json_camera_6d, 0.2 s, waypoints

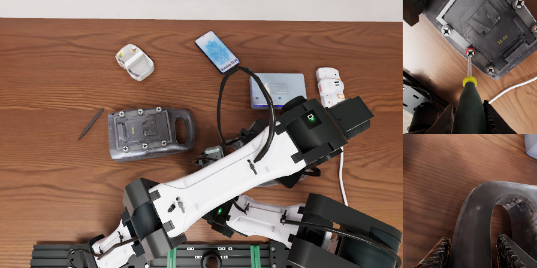R 57 78 772, 11 -54 83, 93 -25 -28, 34. L 175 67 585, 15 29 94, 63 -77 14, 20. Camera 792, 1 -33 -94
{"right": {"position": [0.057, 0.078, 0.772], "rotation": [-0.360, -0.803, -0.475, 0.927, -0.248, -0.282], "gripper": 0.034}, "left": {"position": [0.175, 0.067, 0.585], "rotation": [-0.766, -0.570, 0.296, 0.626, -0.767, 0.141], "gripper": 0.020}}

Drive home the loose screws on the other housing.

{"right": {"position": [0.057, 0.079, 0.772], "rotation": [-0.367, -0.807, -0.464, 0.924, -0.259, -0.280], "gripper": 0.000}, "left": {"position": [0.176, 0.065, 0.583], "rotation": [-0.771, -0.563, 0.298, 0.619, -0.773, 0.138], "gripper": 0.000}}
